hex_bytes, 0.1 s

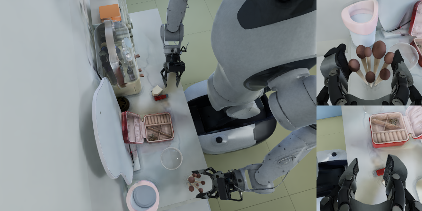R 63 807 383, 1 52 -85, -100 -1 -2, 50. L 147 789 -53, -98 17 -10, -10 0 99, 76. Camera 961, 0 94 33, 100 0 0

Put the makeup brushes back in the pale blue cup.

8007FF80580080080095C800800800800800800B4A
